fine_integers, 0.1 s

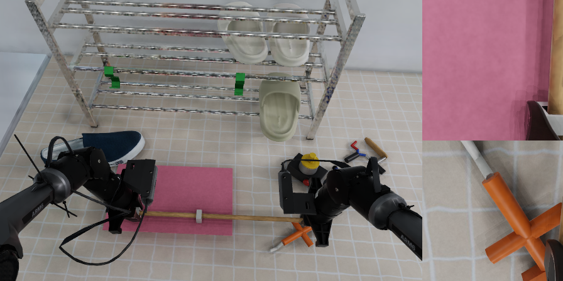R 308 -182 57, 10 10 -99, 99 4 11, 9. L 293 208 57, 1 -25 -97, -100 -4 0, 22. Camera 10 11 764, 58 5 -81, 8 -100 0
30794,-18171,5664,21629,22579,2248,948,29316,20783,5705,21298,-20485,2609,2204

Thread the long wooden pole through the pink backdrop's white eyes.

31295,-17188,5970,21643,22556,2182,0,29783,19868,5809,21365,-20516,2723,0
